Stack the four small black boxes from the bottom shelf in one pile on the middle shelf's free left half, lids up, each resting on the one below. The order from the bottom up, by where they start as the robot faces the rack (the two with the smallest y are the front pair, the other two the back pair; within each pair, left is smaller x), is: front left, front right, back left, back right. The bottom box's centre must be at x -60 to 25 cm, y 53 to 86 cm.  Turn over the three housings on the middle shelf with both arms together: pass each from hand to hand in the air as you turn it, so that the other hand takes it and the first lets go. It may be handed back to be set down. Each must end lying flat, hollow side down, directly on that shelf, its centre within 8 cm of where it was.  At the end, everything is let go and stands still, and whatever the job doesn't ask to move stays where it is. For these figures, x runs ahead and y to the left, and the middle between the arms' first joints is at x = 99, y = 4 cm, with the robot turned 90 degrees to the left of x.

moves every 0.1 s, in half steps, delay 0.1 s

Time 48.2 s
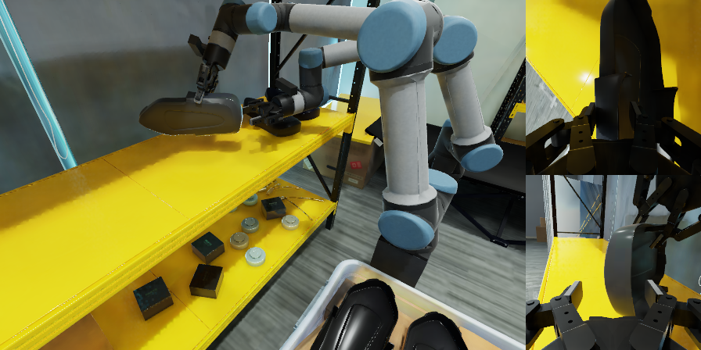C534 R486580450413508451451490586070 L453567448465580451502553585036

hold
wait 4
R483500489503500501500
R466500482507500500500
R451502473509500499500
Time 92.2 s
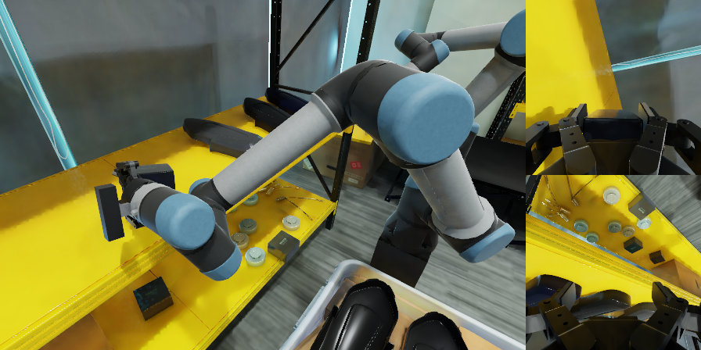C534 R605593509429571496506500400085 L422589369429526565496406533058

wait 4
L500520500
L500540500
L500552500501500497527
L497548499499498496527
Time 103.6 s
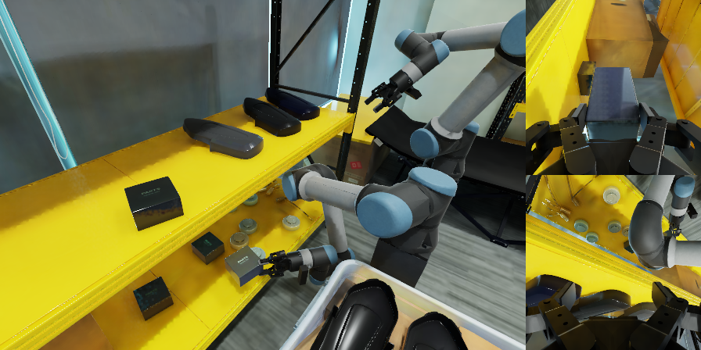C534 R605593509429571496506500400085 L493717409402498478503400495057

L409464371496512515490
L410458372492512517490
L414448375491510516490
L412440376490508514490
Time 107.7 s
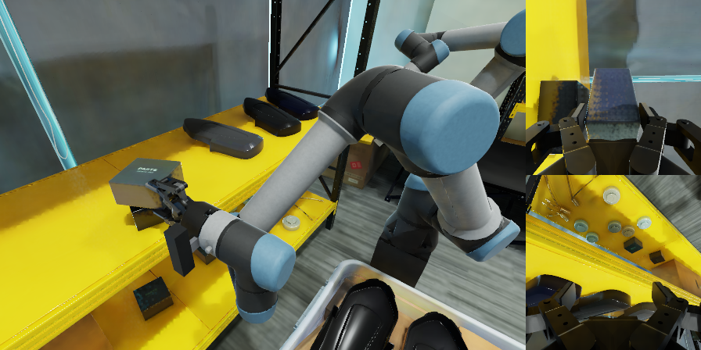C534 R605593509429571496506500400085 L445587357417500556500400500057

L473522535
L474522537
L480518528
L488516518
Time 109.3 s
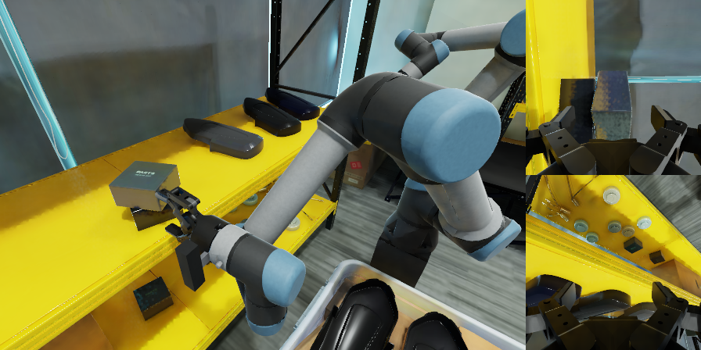C534 R605593509429571496506500400085 L449592354417501556499400500084

L503492501
L502492499
L502494499
L500496500
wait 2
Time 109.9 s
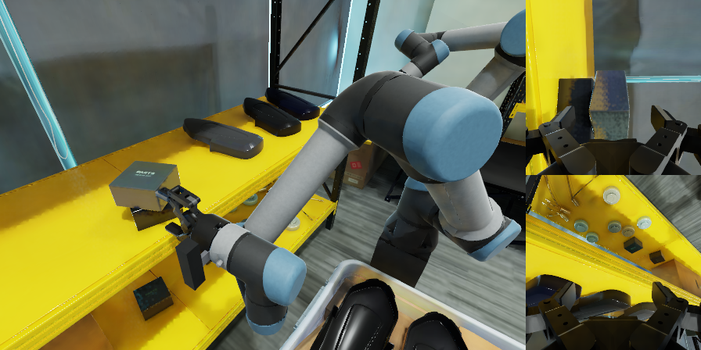C534 R605593509429571496506500400085 L450591354417500556500400500084

hold
L496522483517500493485
L492546469532500486485
L481588446557498474487
L474614436570498468500
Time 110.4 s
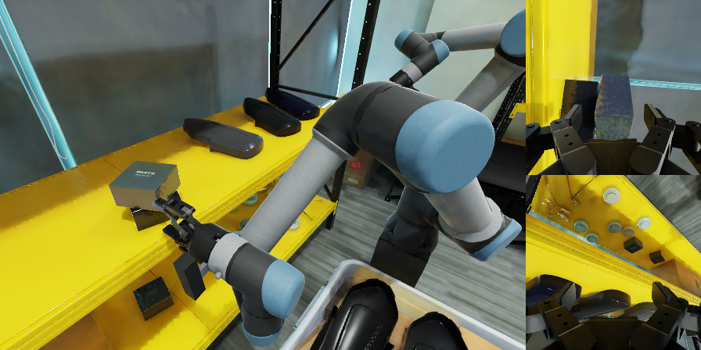C534 R605593509429571496506500400085 L448597350417497555493402484069

L465640430578498462500
L461646437575500462500
L451652456570502461500
L444654470564502462500
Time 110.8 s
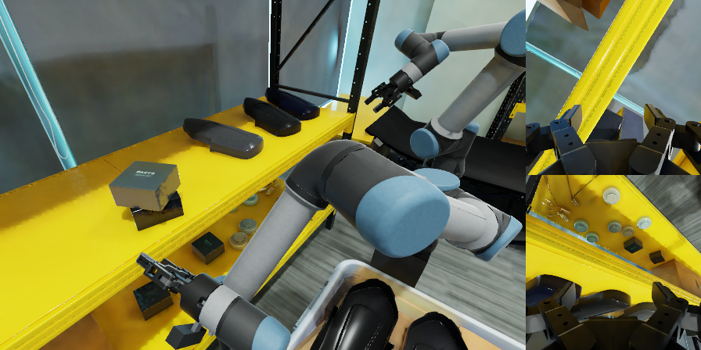C534 R605593509429571496506500400085 L442618340415491552474420446070

L432650502551502461500
L425646528540502459500
L419638559528502460500
L420632570521502460500
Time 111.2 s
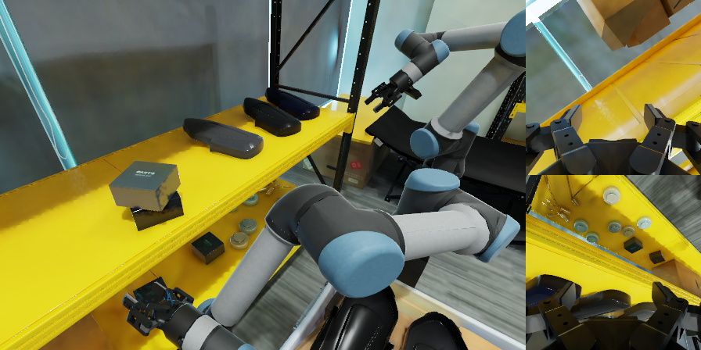C534 R605593509429571496506500400085 L428646341414498551456452424070

L417626582513502462500
L418622586509502463500
L418622590506502465500
L421620594503502464500
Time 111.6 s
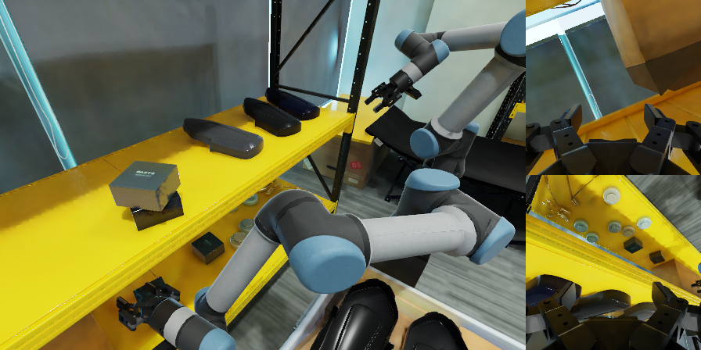C534 R605593509429571496506500400085 L413666356416514552446468422070

L421620594501504466500
L422620595498504465500
L422620595497504466500
L425620596497502466500
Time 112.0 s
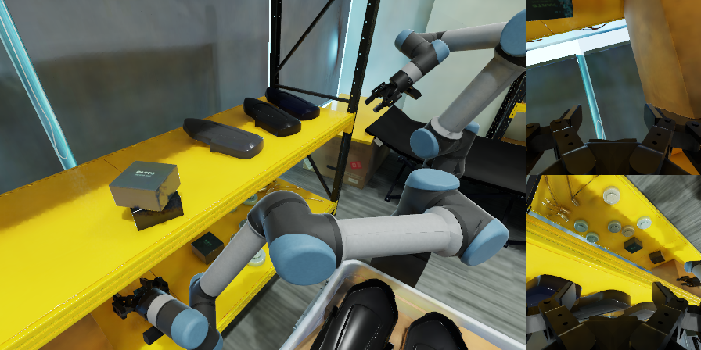C534 R605593509429571496506500400085 L398685372422531554439479423070

L425620596497502466500
L426622595497502466500
L429624595494500466500
L435624597493498464500
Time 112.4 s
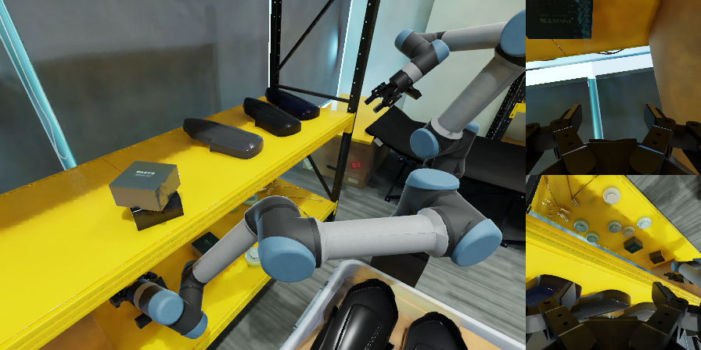C534 R605593509429571496506500400085 L385702386429545554436489424070

L442626601489494462500
L449626604489494462500
L460592584488492472500
L468556567489494481500
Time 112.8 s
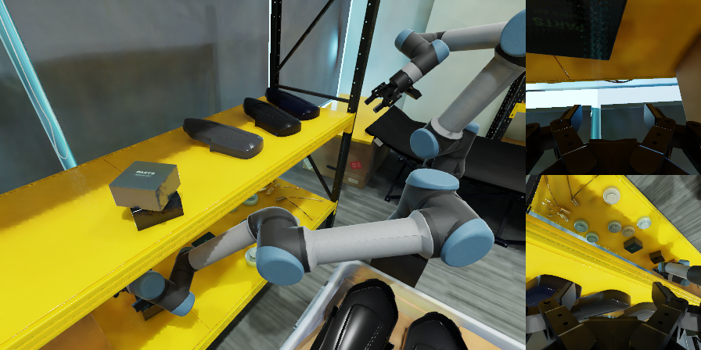C534 R605593509429571496506500400085 L373724406441565547437499422070

L464482536494496499500
L458428521497498514500
L473438506500498514500
L489474505500500507500
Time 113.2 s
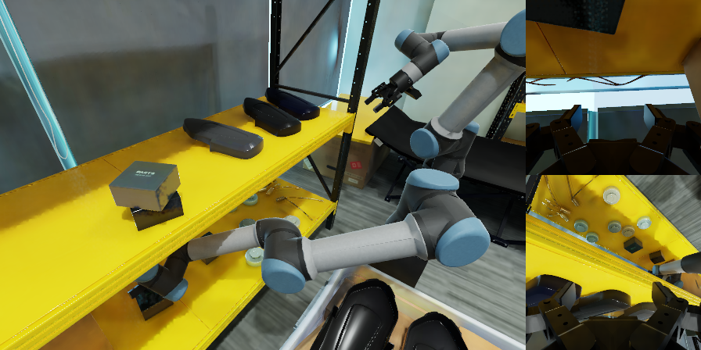C534 R605593509429571496506500400085 L366715410437564544439494421070

L501504504
L503510505
L502506503
L501504504
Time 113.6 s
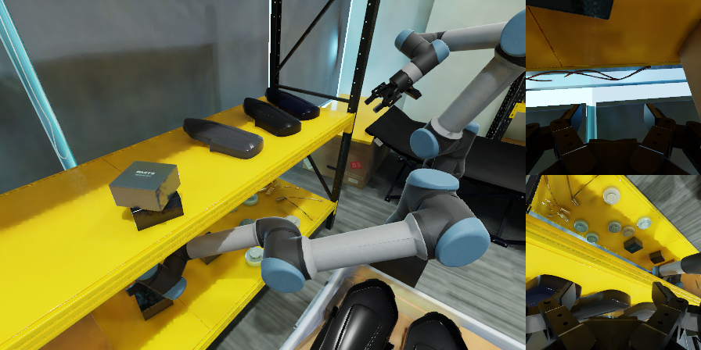C534 R605593509429571496506500400085 L366715410437564544439494421070

L501502504
L501504502
hold
hold
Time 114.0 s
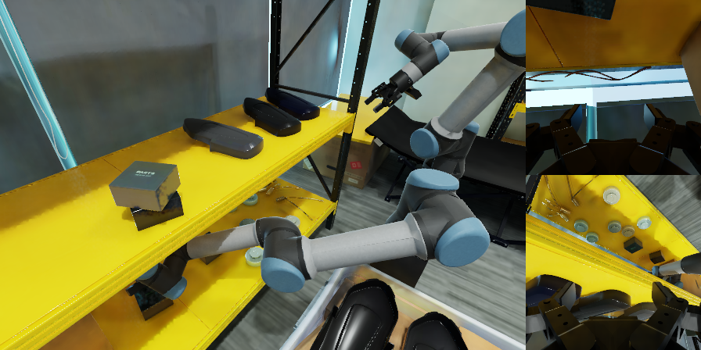C534 R605593509429571496506500400085 L366716410437564544439494421070

L488476501501500504500
L478454503500500507500
L468420502502500513500
L468402502504500517500
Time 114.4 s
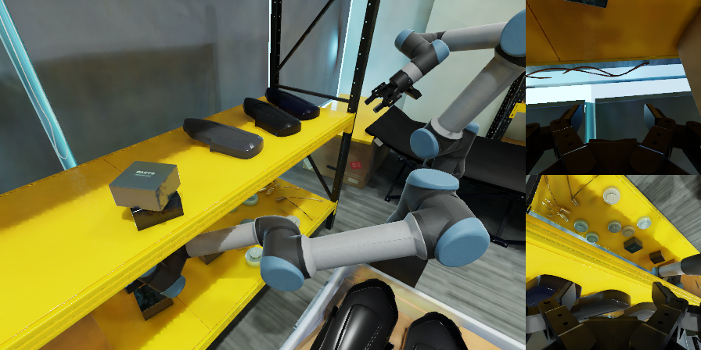C534 R605593509429571496506500400085 L364710411435562544440492421070

L468392502503500519500
L471394500502500518500
L479414497500500514500
L489442498502500511500
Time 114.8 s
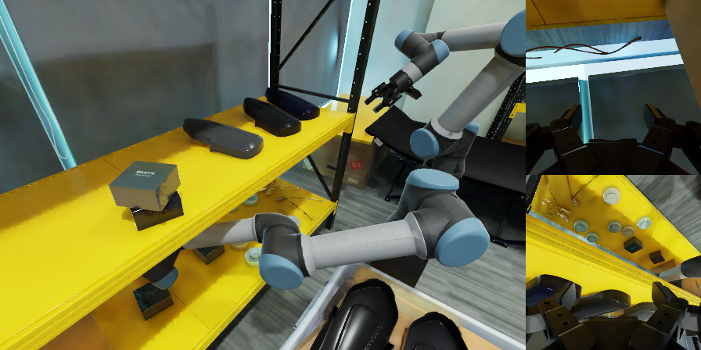C534 R605593509429571496506500400085 L359692411429554545440487421070

L496478498
L499498496
L501504494
L499500496
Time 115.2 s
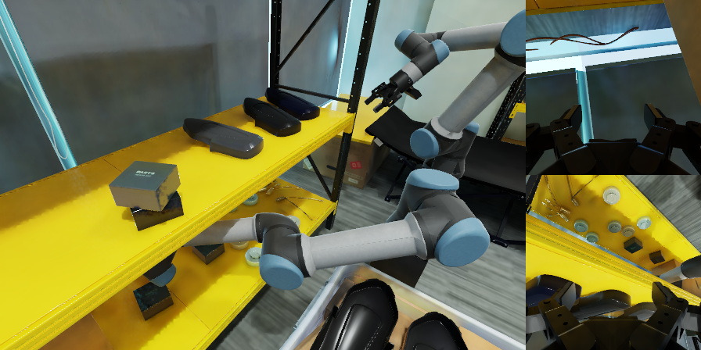C534 R605593509429571496506500400085 L358687412427551545441486421070

L499498496
L501504494
L499498496
L501504497
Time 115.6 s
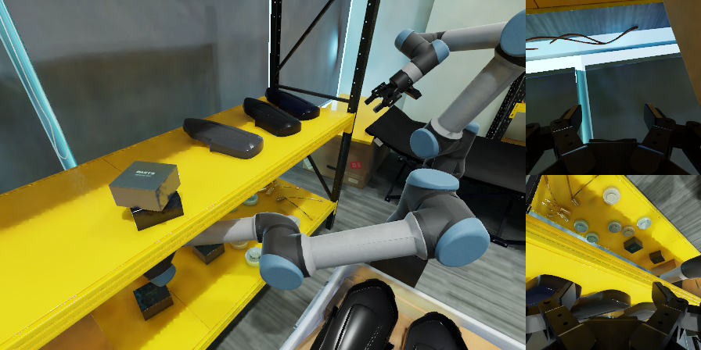C534 R605593509429571496506500400085 L357687411427551545441486421070

L502504499
hold
hold
L502506499
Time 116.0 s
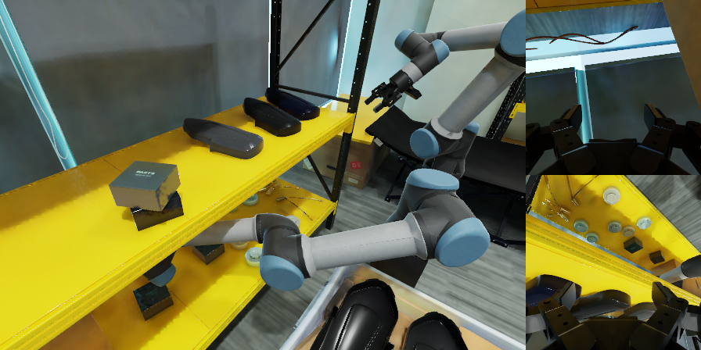C534 R605593509429571496506500400085 L358687411427551545441486421070

hold
hold
hold
hold
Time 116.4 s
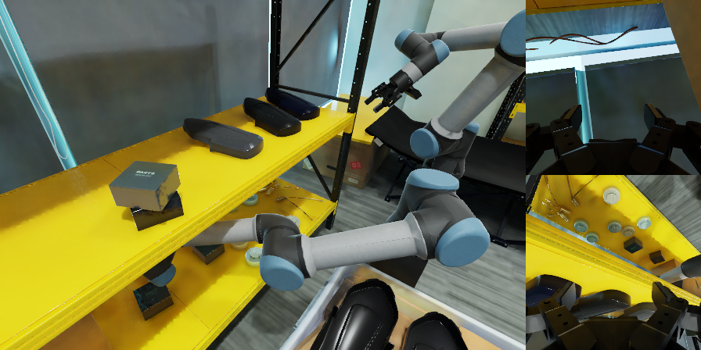C534 R605593509429571496506500400085 L358687411427551545441486421070

L502532499491496489500
L506562498484492479500
L519604499471482467500
L532626501462476458500
L549636498452474453500
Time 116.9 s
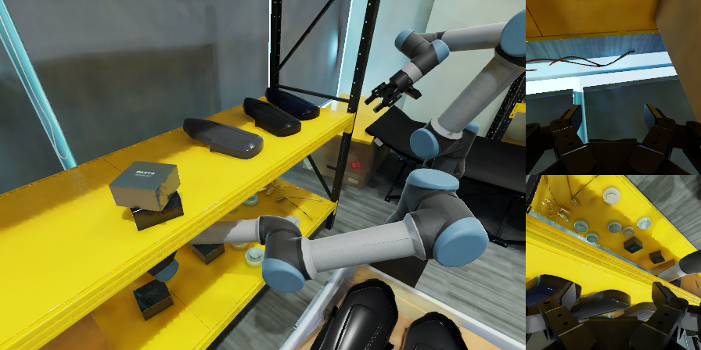C534 R605593509429571496506500400085 L360702410434569529446483417070

L563634497451474451500
L573616494450478457500
L576604495452482460500
L563574497461488471500
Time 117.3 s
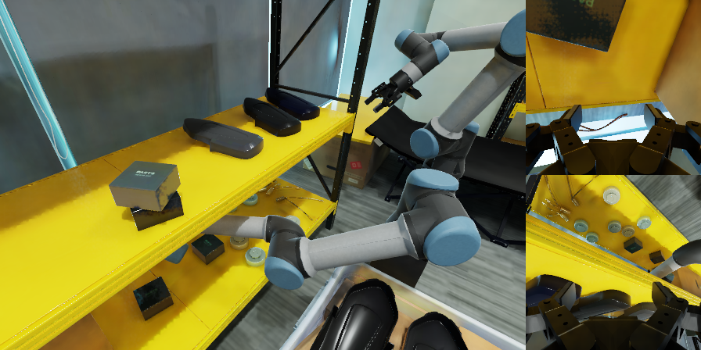C534 R605593509429571496506500400085 L372724408455589496452472417070

L549556501473492477500
L526528502485496488500
L511514505494500494500
L502502506
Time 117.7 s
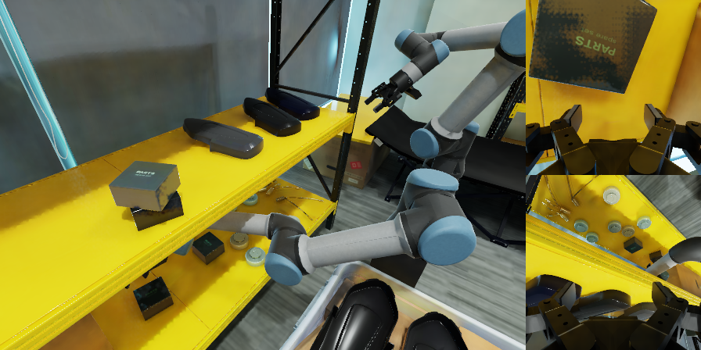C534 R605593509429571496506500400085 L378731407465592483452467419070

L500498507
L500498507
L500500507
L499498506
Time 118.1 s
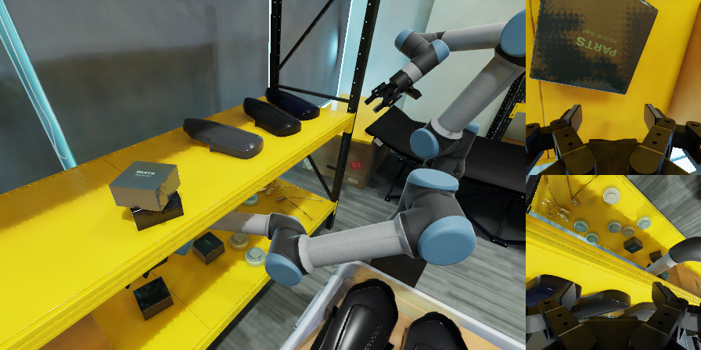C534 R605593509429571496506500400085 L379731408465592483451467419070

L498496501
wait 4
L504496514508514494500
L511494527516528487500
L519494533521540484500
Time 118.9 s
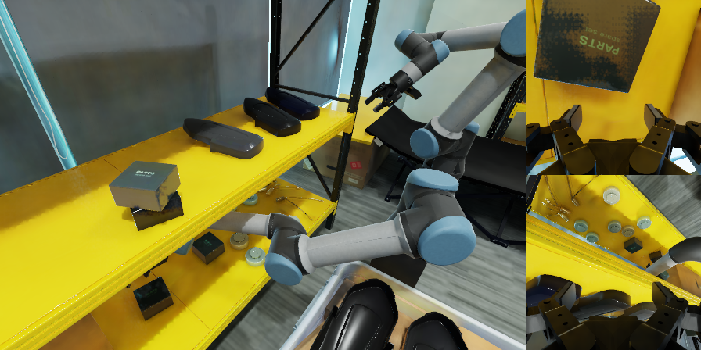C534 R605593509429571496506500400085 L379731409466593487447469421070

L522496526519540482500
L516516513512528489500
L509542503507514493500
L501556497
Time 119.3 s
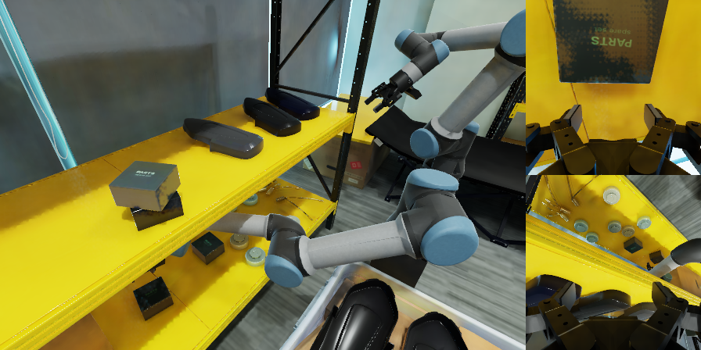C534 R605593509429571496506500400085 L382733414473596503429483432070

L501562494
L504538488
L508516483
L519498475497494495500
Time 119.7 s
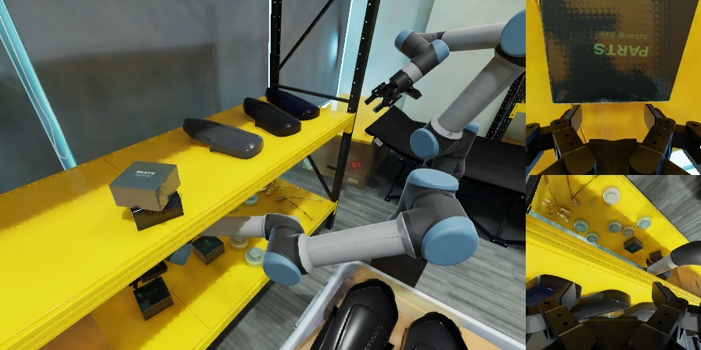C534 R605593509429571496506500400085 L383741414474596504428483432070

L531506470494488487500
L549508458487478477500
L560512453486472471500
L573510447484470465500
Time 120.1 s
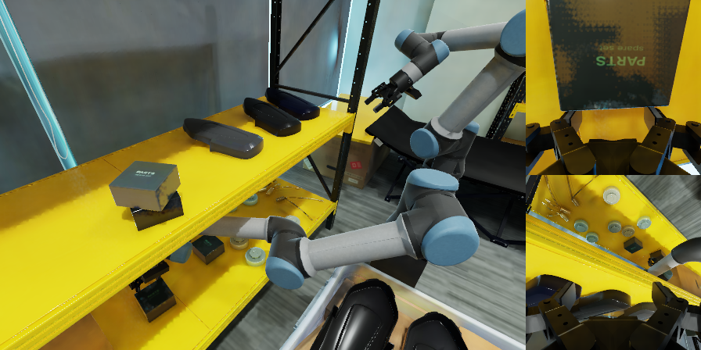C534 R605593509429571496506500400085 L389740409482598497433486427070

L577512449484472462500
L578504448483478461500
L578500448484482462500
L578498448483490463500
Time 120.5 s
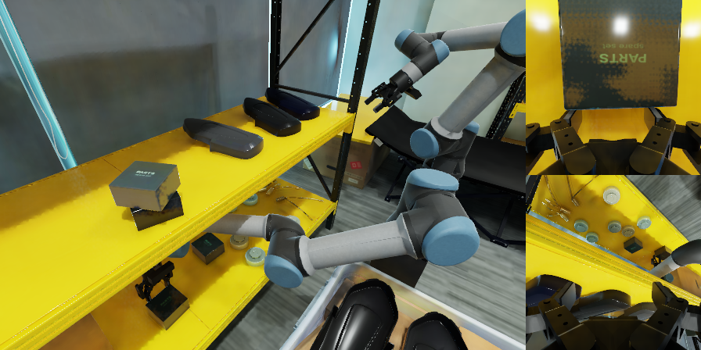C534 R605593509429571496506500400085 L403742400507599486443492418070

L579498450481494465500
L576498452474502465500
L574500453469506468500
L567500456466514470500
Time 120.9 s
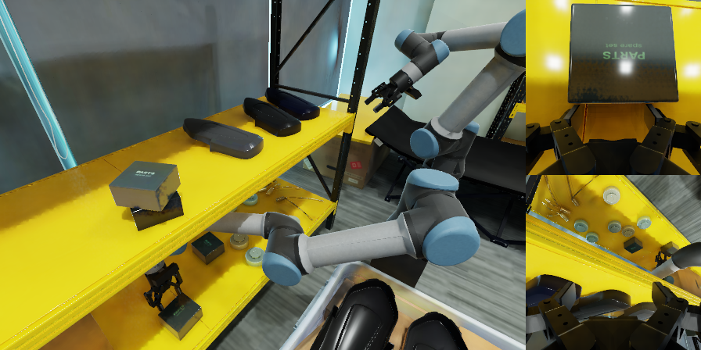C534 R605593509429571496506500400085 L417743392529592473443494418070

L560500460463516474500
L546488472471516478500
L533474481478512486500
L514456493490506492500
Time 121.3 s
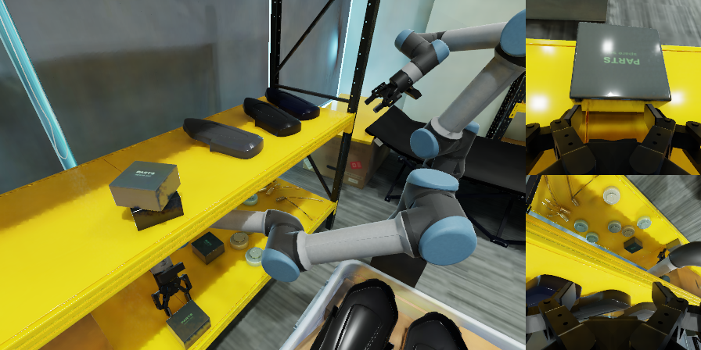C534 R605593509429571496506500400085 L426740386539579452434487426070

L506452498495502496500
L501470502
L501486502
hold
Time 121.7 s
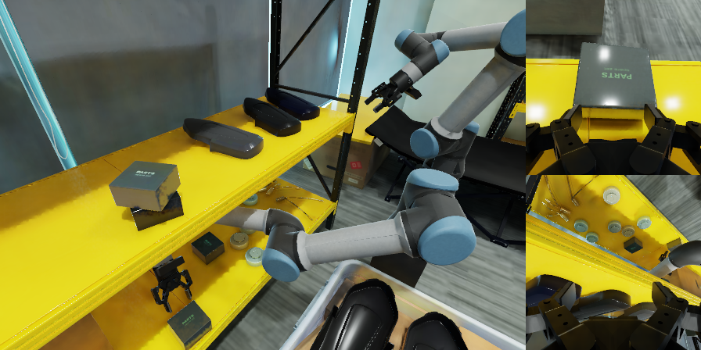C534 R605593509429571496506500400085 L427733385540576449433487427070

hold
hold
hold
L524476496494498487500
L546450493487496473500
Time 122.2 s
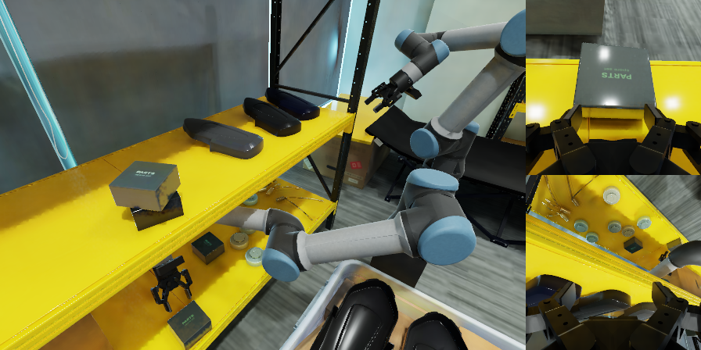C534 R605593509429571496506500400085 L428732385541576449433487427070

L576406488478492452500
L589384486472490444500
L591422485474492447500
L582478486481496457500
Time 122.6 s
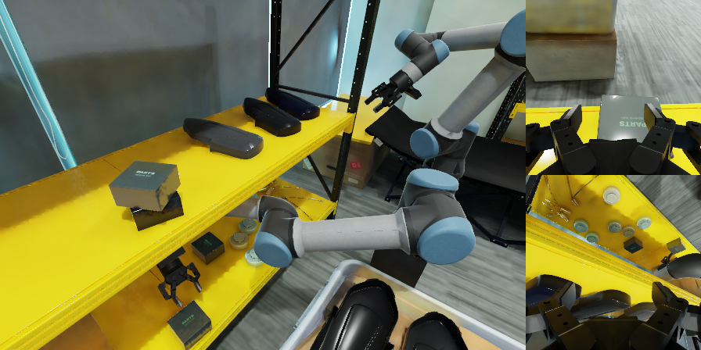C534 R605593509429571496506500400085 L444716383564550442434497425070

L586534481489500462500
L594552476491500461500
L587552476491500465500
L573542480492500474500
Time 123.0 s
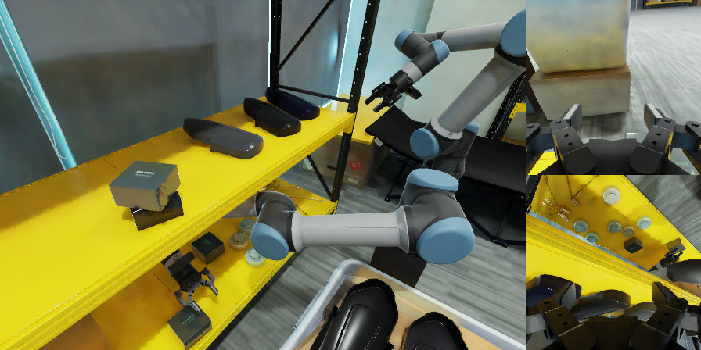C534 R605593509429571496506500400085 L457722380573532439434506425070

L540520488496500486500
L520510494498500494500
hold
hold
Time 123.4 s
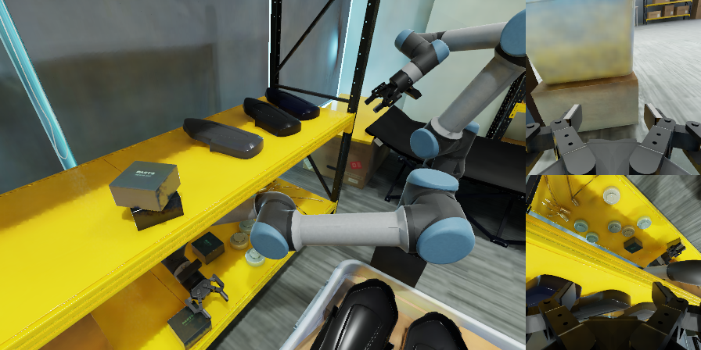C534 R605593509429571496506500400085 L464726378575524438435510425070

hold
L504504485503488505500
L507508471507476510500
L508514451514458517500
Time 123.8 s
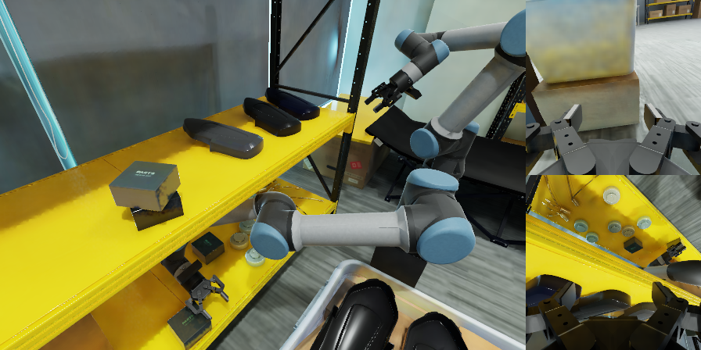C534 R605593509429571496506500400085 L465727376578527444439510421070

L507516442518450519500
L501518440526444524500
L493518442527444526500
L477514448533446531500
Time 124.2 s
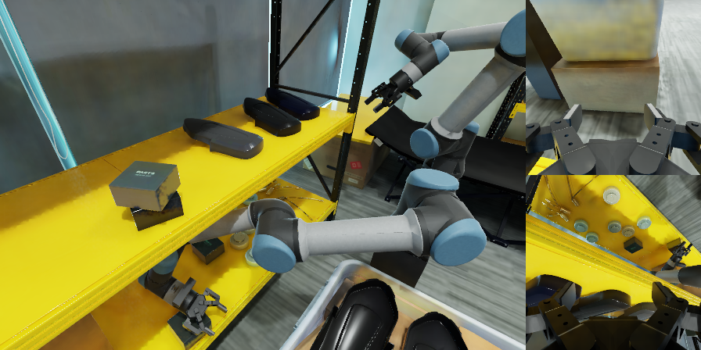C534 R605593509429571496506500400085 L466731366586544475466515407070

L468512452536448532500
L450508457544450540500
L436506458545452547500
L419502465545458557500
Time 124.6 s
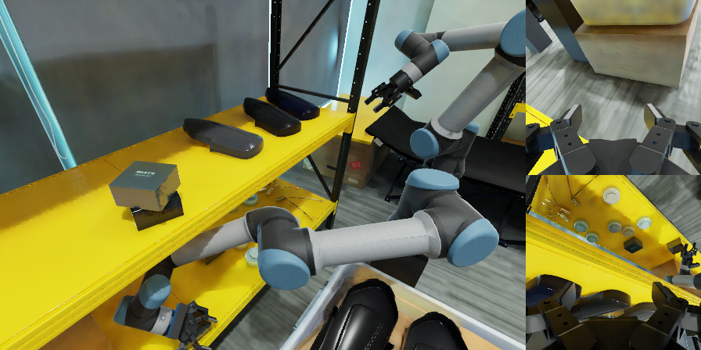C534 R605593509429571496506500400085 L460733359578561511488531406070

L406498471542464563500
L397498487535474570500
L395496498528478575500
L402494519516484574500
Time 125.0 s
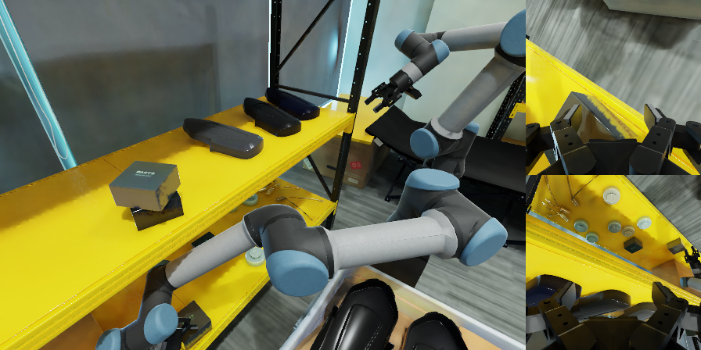C534 R605593509429571496506500400085 L441735356539581544489551415070

L411490533510486573500
L425488553501490569500
L430486564498492566500
L442484575494494559500
